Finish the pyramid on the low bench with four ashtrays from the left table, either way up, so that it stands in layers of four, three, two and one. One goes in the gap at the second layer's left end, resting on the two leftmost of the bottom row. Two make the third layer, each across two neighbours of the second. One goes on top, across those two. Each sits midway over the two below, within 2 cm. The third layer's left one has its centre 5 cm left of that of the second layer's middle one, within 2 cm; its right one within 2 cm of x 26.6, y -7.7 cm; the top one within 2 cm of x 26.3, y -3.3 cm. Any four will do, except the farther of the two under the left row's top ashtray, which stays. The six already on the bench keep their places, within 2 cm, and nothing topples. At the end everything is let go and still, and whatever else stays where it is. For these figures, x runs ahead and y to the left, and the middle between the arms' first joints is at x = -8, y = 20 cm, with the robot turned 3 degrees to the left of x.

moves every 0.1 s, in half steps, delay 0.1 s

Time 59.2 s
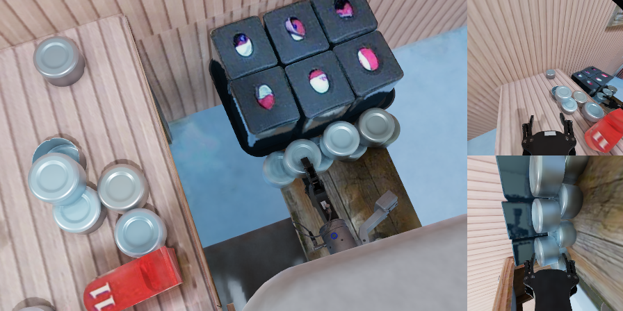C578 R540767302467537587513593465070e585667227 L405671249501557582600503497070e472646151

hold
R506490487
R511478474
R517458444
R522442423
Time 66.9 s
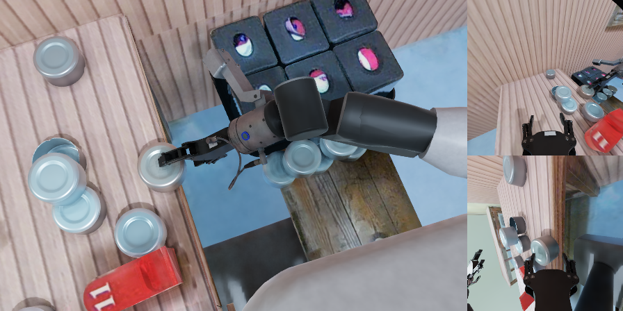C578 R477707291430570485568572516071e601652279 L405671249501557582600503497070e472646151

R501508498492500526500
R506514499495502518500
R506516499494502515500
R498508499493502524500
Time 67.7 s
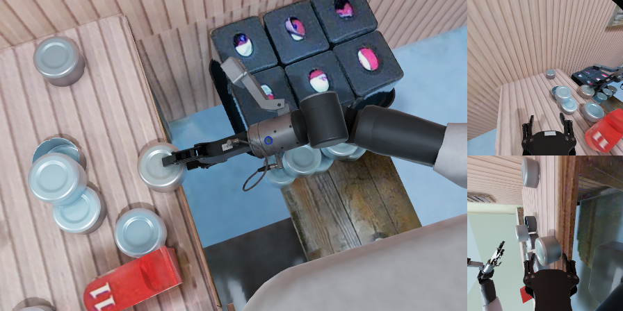C578 R476708291412544481543590511071e606654274 L405671249501557582600503497070e472646151

R502512494
R499502494
hold
hold
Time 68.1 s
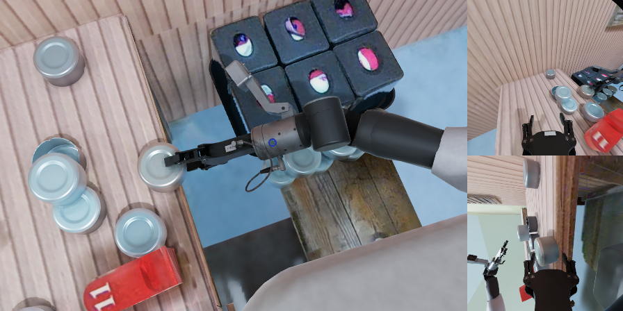C578 R476709291409538481537593508071e605655274 L405671249501557582600503497070e472646151

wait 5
R495502504500488500500
R491502506500476500500
R490500518503484499500
R491498516
R498500503500498500460
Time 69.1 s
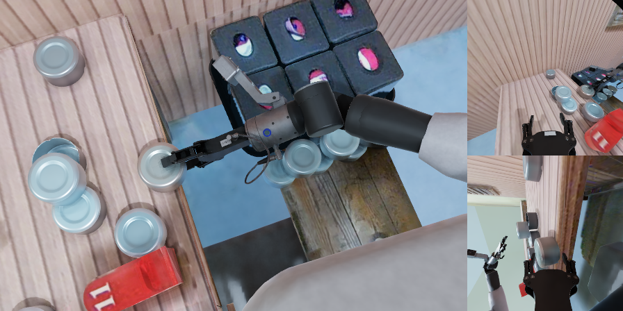C578 R475710291412537472536593512071e600654277 L405671249501557582600503497070e472646151

R500500500500500500460
R502500504500500500460
R502502504501500498460
R502502504501500498460
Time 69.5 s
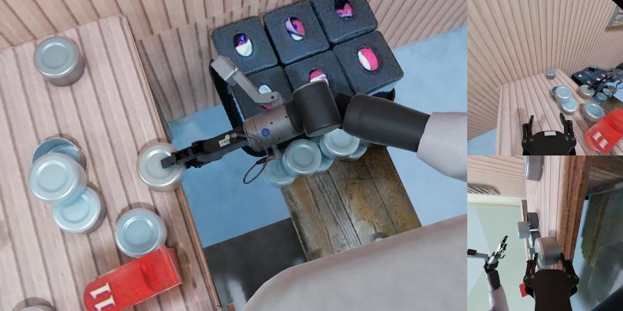C578 R474709291412537471535593511057e600654277 L405671249501557582600503497070e472646151

R502502504501500498460
R502496504
R502488504
R502466504
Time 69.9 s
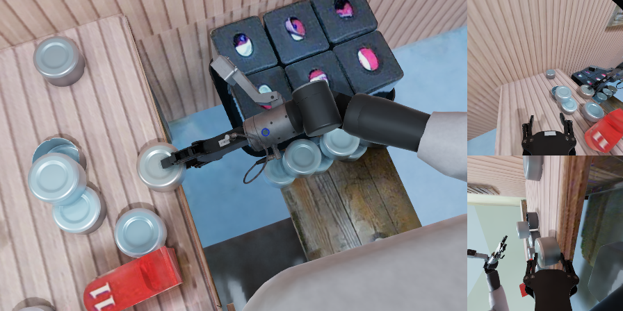C578 R475709291412538471536593512057e600654278 L405671249501557582600503497070e472646151

R502444504
R502420504
R504412505
R501440506
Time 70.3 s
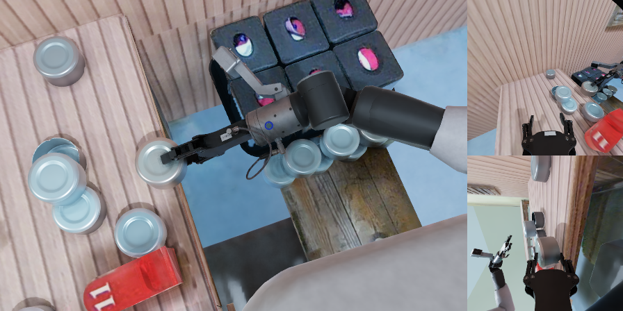C578 R476699291413539471537592511057e604652278 L405671249501557582600503497070e472646151

R499474504
R500494500
R498494499
R499496502
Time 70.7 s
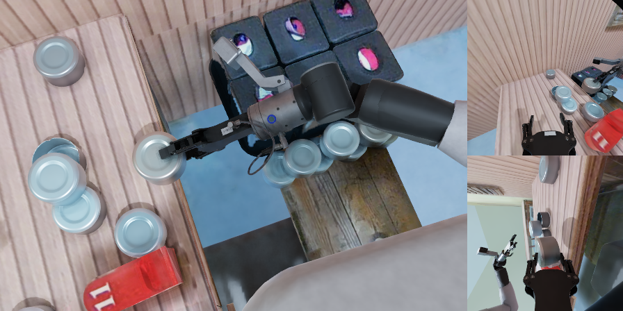C578 R476694291412538471536592512057e606651279 L405671249501557582600503497070e472646151

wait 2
R496496502498502503490e499504494
R489490509496510509490e497514483
R481486521493520514490e496526463
R480484532489528519490e494538442
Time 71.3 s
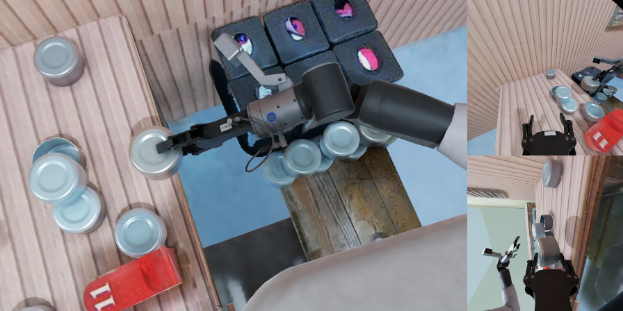C578 R475692293410535473533594510057e606651278 L405671249501557582600503497070e472646151

R489484548486538524490e493546422
R510496567482550526490e495546402
R538516582481558524490e496544386
R576542591482566519490e496536371
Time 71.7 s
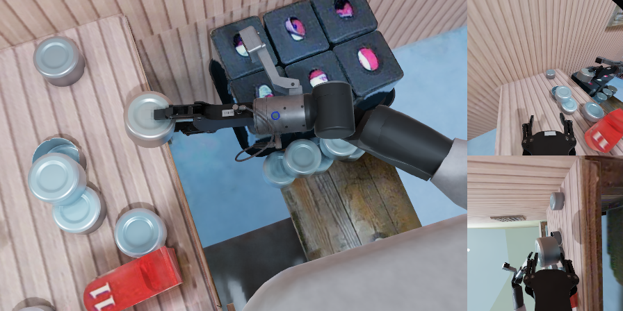C578 R474688306401516501516599494056e604660261 L405671249501557582600503497070e472646151

R619568591481572514490e497524360
R663600578481576504490e500510352
R702624556482576495490e498494351
R731636520483574486490e497480355
